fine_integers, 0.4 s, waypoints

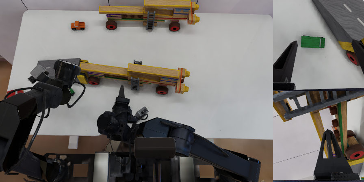R 300 88 89, 99 -4 -16, -14 22 -96, 0. L 299 314 128, 46 31 -83, 74 -65 17, 83. Camera -1 33 954, 32 0 -95, 0 -100 0
30041,8783,8916,-11225,14554,-10045,0,29941,31428,12811,-26373,-12792,-8821,8339

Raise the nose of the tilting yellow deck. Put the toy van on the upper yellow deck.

30245,9630,8566,-9335,15247,-8209,0,29292,31532,10548,-26014,-10627,-8802,8444
